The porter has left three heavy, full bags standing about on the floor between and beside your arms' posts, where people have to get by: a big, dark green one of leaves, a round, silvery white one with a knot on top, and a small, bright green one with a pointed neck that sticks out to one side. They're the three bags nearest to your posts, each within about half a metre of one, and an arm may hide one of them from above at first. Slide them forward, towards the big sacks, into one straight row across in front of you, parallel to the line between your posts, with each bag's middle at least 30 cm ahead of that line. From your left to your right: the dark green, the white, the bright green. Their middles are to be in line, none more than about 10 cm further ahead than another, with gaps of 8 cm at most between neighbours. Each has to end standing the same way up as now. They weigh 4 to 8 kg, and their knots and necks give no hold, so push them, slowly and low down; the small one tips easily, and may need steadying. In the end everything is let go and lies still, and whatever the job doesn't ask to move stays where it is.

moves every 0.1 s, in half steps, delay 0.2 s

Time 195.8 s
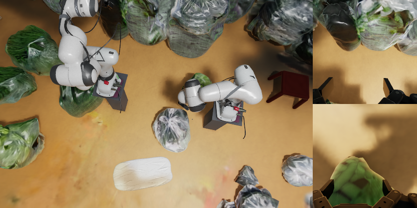C571 R590949412528589536423498563088e562789357 L412753506510588547598499480088e397710355

R547510530502498493500
R547510530502498493500
R547510530501498491500
R547510530501498491500
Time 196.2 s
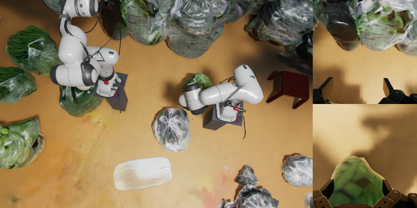C571 R590949412527589537422498562088e563791354 L412753506510588547598499480088e397710355

R547510530501498491500
R547510530501498491500
R555500544507504488500e501514523
R573476576517514480500e491492547
R596450607527524473500e482470572
R605438618532530469500e480462584
R608440613530528470500e482466577
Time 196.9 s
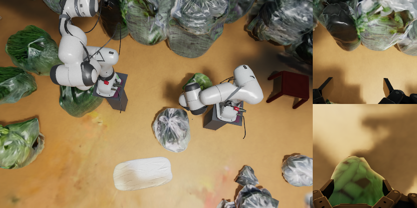C571 R590948413528588538423498563088e562790355 L412753506510588547598499480088e397710355

R613444601525522471500
R616452590521514473500
R617458581518510471500
R618460579518508471500
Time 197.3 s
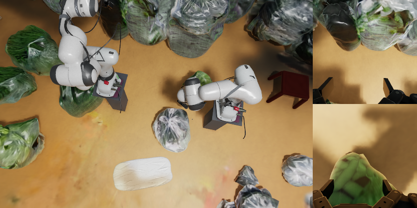C571 R588946417532586539428496569088e561786360 L412753506510588547598499480088e397710355

R618460579518508471500
R618460577518508471500
R618460577518508471500
R618460577518508471500
R626460589518514471500e498498547
R642460613518526471500e498494590
R661460637518540471500e501492634
R662462632516536472500e503494627
R666466618515530468500e506502607
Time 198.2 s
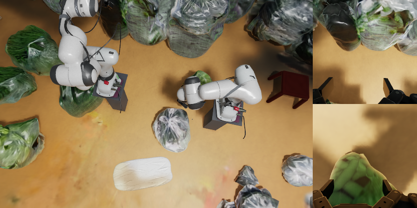C571 R588945419533587538431495572089e560785364 L412753506510588547598499480088e397710355

R675472607515524466500e512510593
R500500500500500500500
R500500500500500500500
R500502500
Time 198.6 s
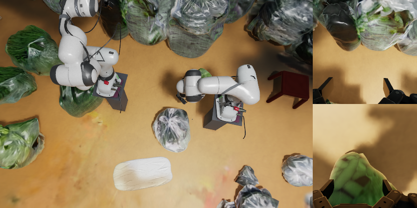C571 R587944425534588534438494578088e559782372 L412753506510588547598499480088e397710355

R512500505
R533498511504504493500
R530502510502504493500
R528504508502504493500
